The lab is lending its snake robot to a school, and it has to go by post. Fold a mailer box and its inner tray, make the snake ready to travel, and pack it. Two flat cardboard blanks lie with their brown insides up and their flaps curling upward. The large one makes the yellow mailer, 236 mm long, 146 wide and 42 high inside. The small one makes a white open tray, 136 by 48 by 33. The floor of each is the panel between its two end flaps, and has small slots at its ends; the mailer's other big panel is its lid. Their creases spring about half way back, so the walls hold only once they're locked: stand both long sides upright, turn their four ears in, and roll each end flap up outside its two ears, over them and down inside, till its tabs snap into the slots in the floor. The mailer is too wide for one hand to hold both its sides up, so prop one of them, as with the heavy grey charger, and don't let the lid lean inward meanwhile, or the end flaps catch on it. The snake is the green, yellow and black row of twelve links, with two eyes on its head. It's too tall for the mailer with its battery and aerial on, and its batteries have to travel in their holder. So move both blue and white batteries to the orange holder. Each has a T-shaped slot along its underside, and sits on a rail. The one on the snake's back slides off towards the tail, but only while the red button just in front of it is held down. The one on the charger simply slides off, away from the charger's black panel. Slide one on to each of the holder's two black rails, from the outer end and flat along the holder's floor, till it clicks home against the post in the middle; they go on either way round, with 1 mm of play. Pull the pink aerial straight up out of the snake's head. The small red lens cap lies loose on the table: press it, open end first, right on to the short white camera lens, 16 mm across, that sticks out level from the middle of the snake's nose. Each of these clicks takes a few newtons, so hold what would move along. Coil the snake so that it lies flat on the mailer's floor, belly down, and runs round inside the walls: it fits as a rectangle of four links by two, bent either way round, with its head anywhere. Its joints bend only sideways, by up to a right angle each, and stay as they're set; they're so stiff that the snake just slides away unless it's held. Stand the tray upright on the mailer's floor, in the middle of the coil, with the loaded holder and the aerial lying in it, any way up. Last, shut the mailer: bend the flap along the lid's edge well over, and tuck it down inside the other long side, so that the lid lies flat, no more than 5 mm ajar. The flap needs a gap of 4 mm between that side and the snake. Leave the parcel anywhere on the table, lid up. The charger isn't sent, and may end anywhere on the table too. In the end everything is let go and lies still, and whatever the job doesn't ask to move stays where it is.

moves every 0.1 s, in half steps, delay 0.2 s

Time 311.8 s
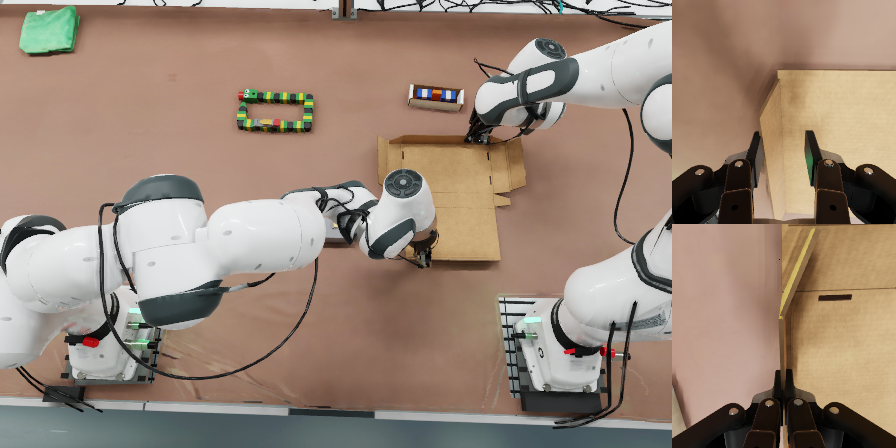C570 R591769411479598500496499400004e627620334 L557769329529595491504508600036e442651295

R502492512 L474514486510496506500
R502492512 L470514484508496508500
R502494512 L470512484506496508500
R502494510 L468510482504498508500
R502496508 L468510480502498508500
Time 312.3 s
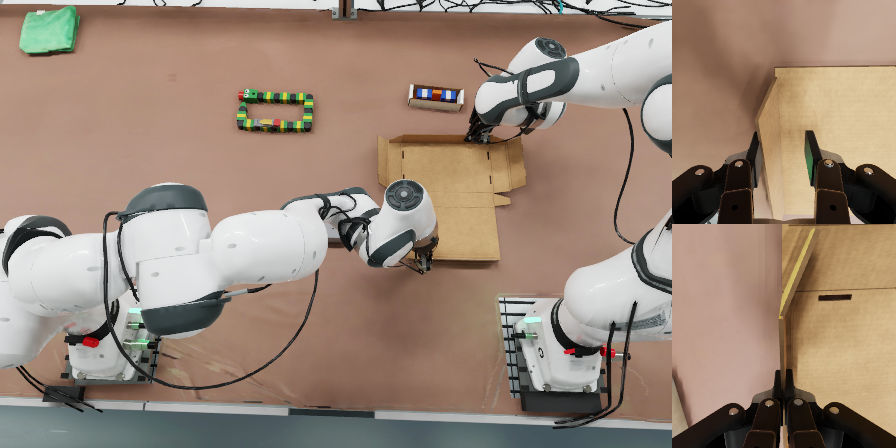C570 R591769412479598500496499400004e627620334 L558771329529596498504501600036e443652292

R502498506 L468508478500498508500
R502500504 L470508476500498508500
L472504476498498506500
L476500480
L480496486
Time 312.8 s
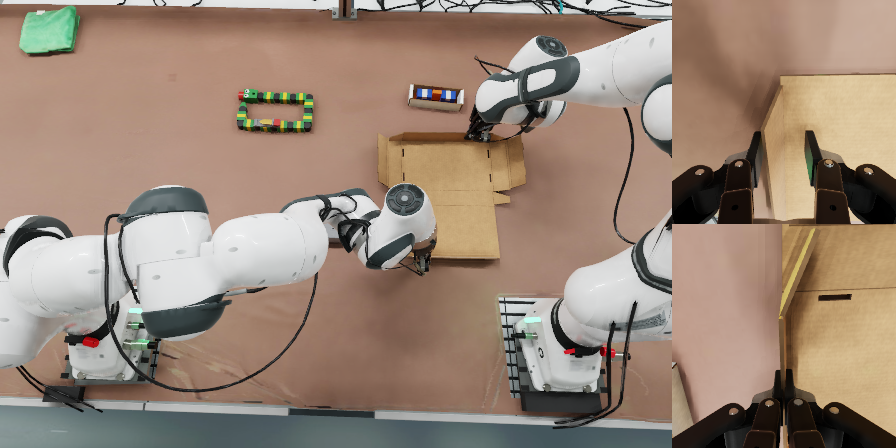C570 R591768413479598501496500400004e627620334 L557773328527596499504500600036e443652292

L486492492
L492492496
L498494498
hold
L504504502
